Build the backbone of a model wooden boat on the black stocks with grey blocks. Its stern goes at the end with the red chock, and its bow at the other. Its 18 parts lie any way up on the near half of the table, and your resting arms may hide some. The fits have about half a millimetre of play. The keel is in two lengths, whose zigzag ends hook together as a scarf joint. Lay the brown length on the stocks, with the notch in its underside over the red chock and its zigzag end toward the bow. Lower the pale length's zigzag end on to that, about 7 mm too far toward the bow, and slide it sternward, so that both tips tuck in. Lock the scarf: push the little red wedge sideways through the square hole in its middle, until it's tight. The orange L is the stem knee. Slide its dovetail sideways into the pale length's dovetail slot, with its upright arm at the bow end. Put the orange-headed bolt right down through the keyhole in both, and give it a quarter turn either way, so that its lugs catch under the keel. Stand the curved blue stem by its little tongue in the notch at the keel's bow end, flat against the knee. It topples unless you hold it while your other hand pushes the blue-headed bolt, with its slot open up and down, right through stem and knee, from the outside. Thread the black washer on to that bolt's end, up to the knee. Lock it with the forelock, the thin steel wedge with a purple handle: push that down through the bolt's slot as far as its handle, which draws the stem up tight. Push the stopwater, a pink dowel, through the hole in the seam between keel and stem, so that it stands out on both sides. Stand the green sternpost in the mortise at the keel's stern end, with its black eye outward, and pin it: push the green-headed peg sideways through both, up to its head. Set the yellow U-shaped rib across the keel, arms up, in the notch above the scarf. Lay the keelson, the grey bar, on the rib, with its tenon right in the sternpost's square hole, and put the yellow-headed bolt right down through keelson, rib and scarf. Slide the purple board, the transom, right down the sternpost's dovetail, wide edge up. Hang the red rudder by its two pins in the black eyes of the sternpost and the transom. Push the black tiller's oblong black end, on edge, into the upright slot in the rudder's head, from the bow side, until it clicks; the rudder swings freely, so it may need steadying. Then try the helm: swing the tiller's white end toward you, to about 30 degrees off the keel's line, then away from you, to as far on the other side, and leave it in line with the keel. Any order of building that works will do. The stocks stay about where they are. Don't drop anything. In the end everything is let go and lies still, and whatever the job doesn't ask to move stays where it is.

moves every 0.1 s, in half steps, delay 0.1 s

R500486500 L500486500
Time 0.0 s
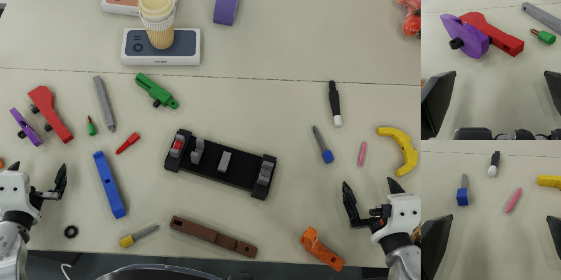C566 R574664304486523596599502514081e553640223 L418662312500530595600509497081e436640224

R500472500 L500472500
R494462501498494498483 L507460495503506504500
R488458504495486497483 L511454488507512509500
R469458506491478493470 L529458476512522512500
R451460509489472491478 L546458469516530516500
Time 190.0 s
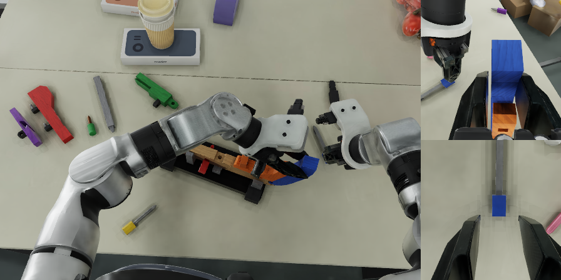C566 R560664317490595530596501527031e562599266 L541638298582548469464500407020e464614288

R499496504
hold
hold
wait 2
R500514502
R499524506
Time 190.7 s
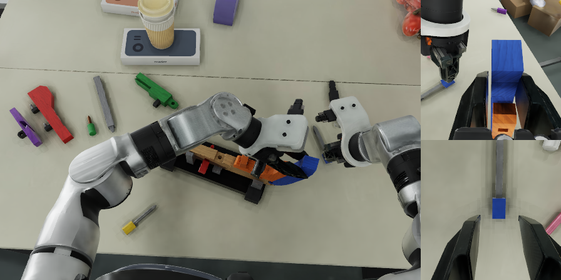C566 R560664317490595531596501527031e562600266 L541638298582548469464500407020e464614288

R501524506
R505522503
R504520501
R502522502
R502518502
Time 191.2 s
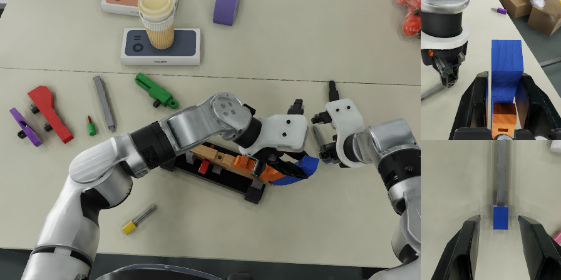C566 R559668319490595531596501528031e560602268 L541638298582548469464501407020e464614288

R504520499
R504520499
R504516499
R504512499
R504510497
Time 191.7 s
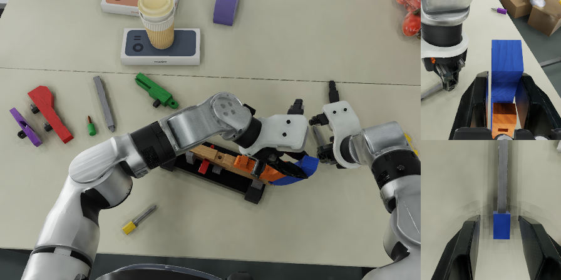C566 R559671319490594531596501527031e559604269 L541638298582548469464501407020e464614288

R503508495
R503506495
R503504495500502498474
R503504495500502498474
R501504496498500498486
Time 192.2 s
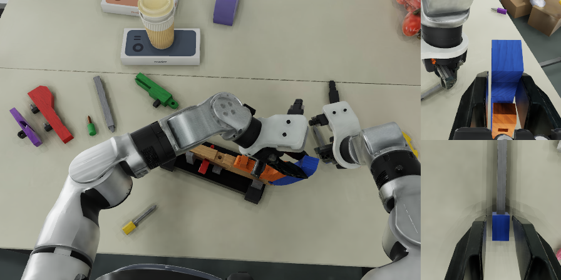C566 R559671319491594532596500528013e559604269 L541638298582548469464501407020e464614288

R499504496498500500493
R501504496498502500493
R499504496500500500493
R500504498
R500504498
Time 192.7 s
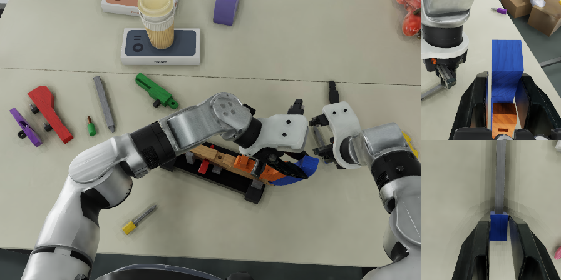C566 R560671319491594532596500528013e559604268 L541638298582548469464501407020e464614288

R500502498
hold
R500504498
hold
R502490498
R501478496
R505470493504498497490
R508462497513494494490
R508460501527484494490
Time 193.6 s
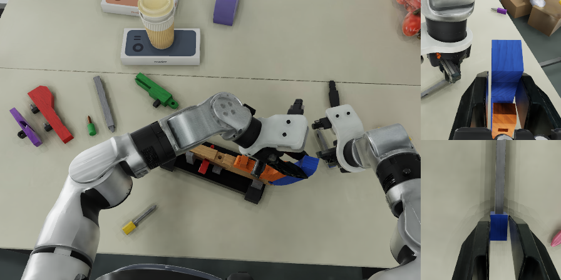C566 R562669316494595531596497527013e563602265 L541638298582548469464501407020e464614288

R506464499534478495490
R506468499540472495490
R505466503543470492490
R503464506548470493490
R501464506550470495490
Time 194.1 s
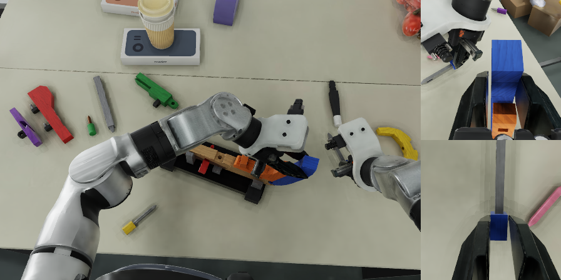C566 R567666312492586550591485539013e571600253 L541638298582548469464501407020e464614288

R501464506550470495490
R501462506550472495490
R501464504550474493490
R500464502552476493490
R498464500551478491490
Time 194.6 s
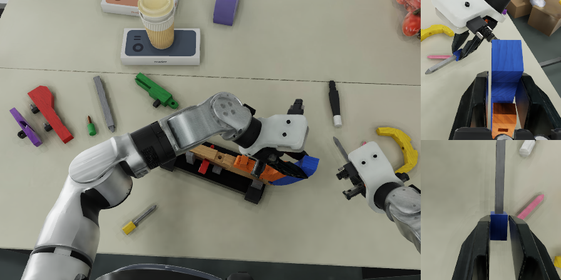C566 R569664310485567572583469547013e574600242 L541638298582548469464501407020e464614288

R500462498551480491490
R499462496551484489490
R499464492551486487490
R491466491550488485490
R490468487548490483490
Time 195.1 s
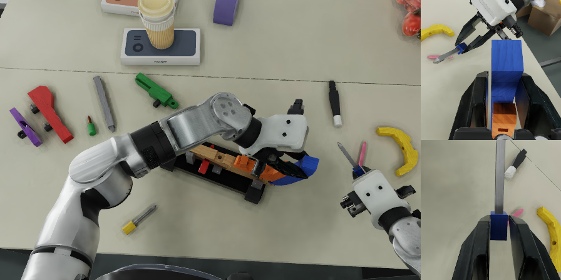C566 R570660308482541589575447539013e575604239 L541638298582548469464501407020e464614288

R486470484546496480490
R483474480543500478490
R477478477541502474490e500518484
R472482476537504473490e500518484
R473478478536508467490
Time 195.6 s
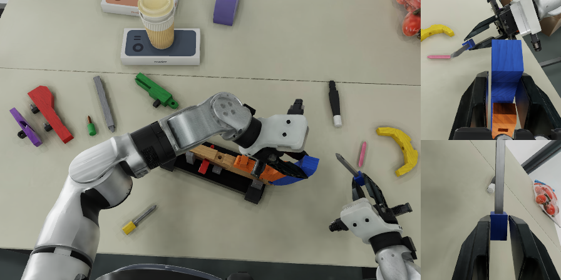C566 R568657302490517598564425519013e574609237 L541638298582548469464501407020e464614288

R469476480534510465490
R466484474527512464490
R466490472523512464490
R473492480515506474490
R477496481511504478490
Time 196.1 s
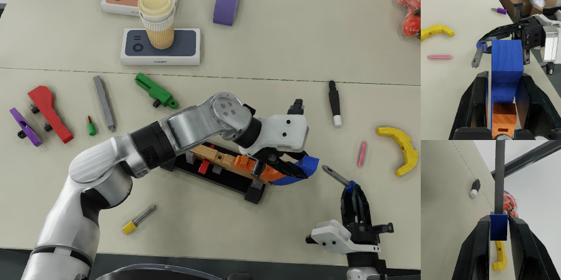C566 R562655298501499600543410498013e574612235 L541638298582548469464501407020e464614288

R480494485509502481490
R479498483510502483490
R482496486506500487490
R482498488507500489490
R480496489508498487490e496518482
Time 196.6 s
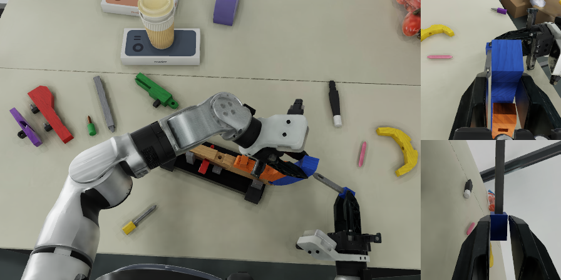C566 R560654296503492600532406492013e573615234 L541638298582548469464501407020e464614288

R481498491507498489490e495518480
R486488498509496493490
R487484506509496495490
R488490502508496497490
R490492499506496497490
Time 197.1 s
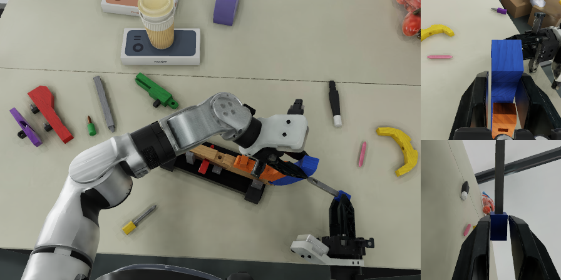C566 R558654294503488599526404488013e572617232 L541638298582548469464501407020e464614288

R492494499
R494494499e498504488
R494496499e498504488
R492494501
R492492503
